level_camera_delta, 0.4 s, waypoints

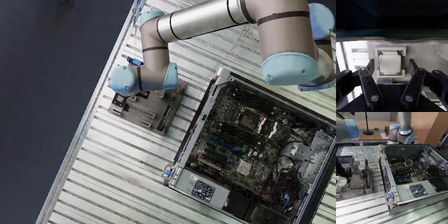R -125 1460 142, 0 100 0, 91 0 -42, 66. Camera 1494, 0 100 4, 100 0 0

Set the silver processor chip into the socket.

R501504501501501500501
